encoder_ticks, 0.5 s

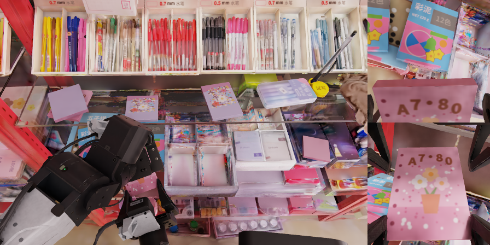R joints 82 103 29 73 66 -13, 203 91 162, 96 27 -1, 26 -94 23, 74. L joints -34 64 59 -52 -18 -48, 262 116 203, 60 -4 -80, 25 -94 23, 97. Camera 5 8 712, 57 -2 -82, -2 -100 1
2976,3215,2379,2875,2800,1904,74,1661,2780,2721,1455,1846,1506,97

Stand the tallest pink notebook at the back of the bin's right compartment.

2976,3215,2379,2875,2800,1904,67,1662,2785,2727,1449,1849,1503,91
